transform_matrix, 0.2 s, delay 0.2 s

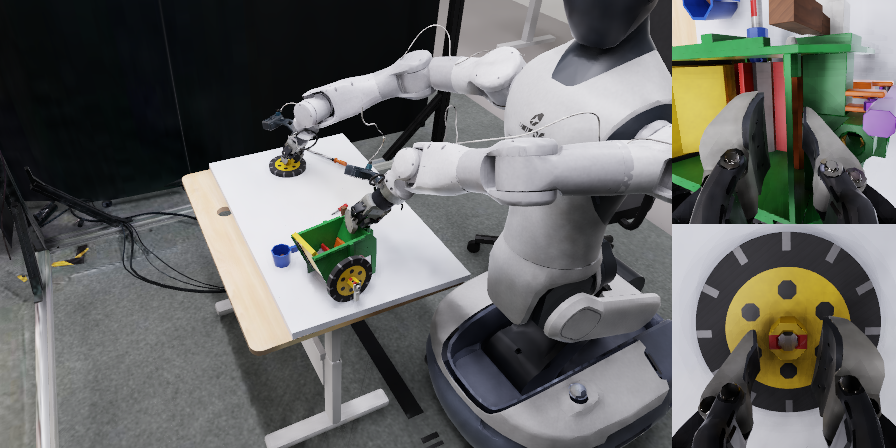R 404 -729 35, 23 -43 -87, -89 -47 0, 34. L 415 -226 127, 48 -37 -80, -87 -7 -49, 19. Camera 880 695 971, -32 -71 -63, -91 41 0
right matrix: 0.405 -0.885 0.229 0.404 -0.771 -0.465 -0.435 -0.729 0.492 0.000 -0.871 0.035; gripper: 0.034
left matrix: -0.124 -0.868 0.481 0.415 -0.928 -0.070 -0.366 -0.226 0.352 -0.492 -0.797 0.127; gripper: 0.019

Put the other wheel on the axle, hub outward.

right matrix: 0.405 -0.884 0.234 0.405 -0.765 -0.468 -0.443 -0.731 0.501 0.000 -0.865 0.032; gripper: 0.000
left matrix: -0.115 -0.871 0.478 0.416 -0.926 -0.081 -0.370 -0.228 0.361 -0.484 -0.797 0.123; gripper: 0.000
